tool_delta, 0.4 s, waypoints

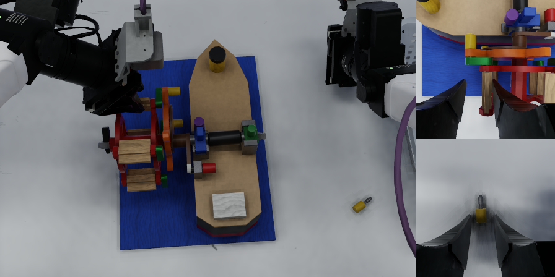R 243 841 480, -7 70 71, 100 1 10, 29. L -96 711 351, 75 66 5, 7 0 -100, 32. Camera 860, 1 93 37, 100 -1 0

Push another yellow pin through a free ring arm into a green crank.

R499498500501500500501 L499499501500500500501
